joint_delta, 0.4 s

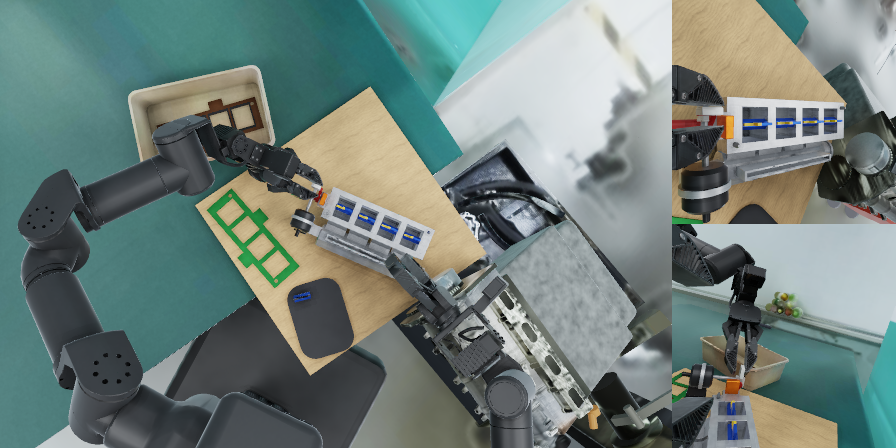R joints -11 -55 26 -108 -119 40 5, 413 -60 264, 33 92 -23, 17 -30 -94, 100. L joints -44 56 -61 -94 27 18 -52, 454 149 148, 7 -70 -71, -99 -12 1, 22. Camera 356 33 1532, 4 3 -100, 50 -87 0

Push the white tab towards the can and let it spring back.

R500500500500500500500501 L495519507489511500490501
